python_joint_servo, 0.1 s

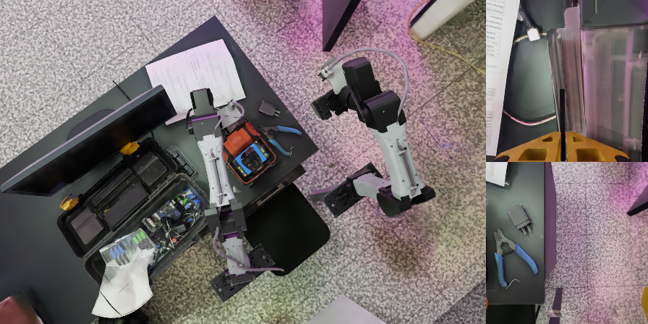R joints -12 77 97 -83 -5 -12, 280 -273 307, 47 0 -88, 2 -100 1, 94. L joints -24 128 121 -75 5 66, 424 28 127, 11 -14 -98, -99 -1 -11, 1. Camera 168 108 1429, 9 -7 -99, -59 -81 0
right.servo_j([-0.212, 1.350, 1.699, -1.441, -0.093, -0.203])
right.gripper.move(0.094)
left.servo_j([-0.419, 2.227, 2.117, -1.305, 0.091, 1.151])
left.gripper.move(0.001)

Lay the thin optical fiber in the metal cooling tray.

left.servo_j([-0.422, 2.205, 2.109, -1.306, 0.092, 1.148])
left.gripper.move(0.016)
